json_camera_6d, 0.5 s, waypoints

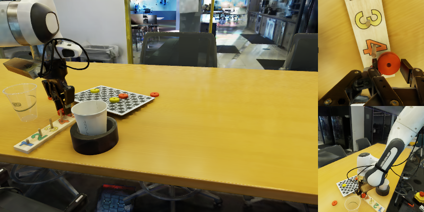R -310 10 693, 2 89 45, -82 -25 52, 37. Camera 349, -1 -90 -44
{"arm": {"position": [-0.310, 0.010, 0.693], "rotation": [-0.578, 0.379, -0.723, -0.816, -0.250, 0.521], "gripper": 0.037}}

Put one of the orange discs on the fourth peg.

{"arm": {"position": [-0.309, -0.022, 0.655], "rotation": [-0.562, 0.367, -0.742, -0.827, -0.241, 0.508], "gripper": 0.000}}
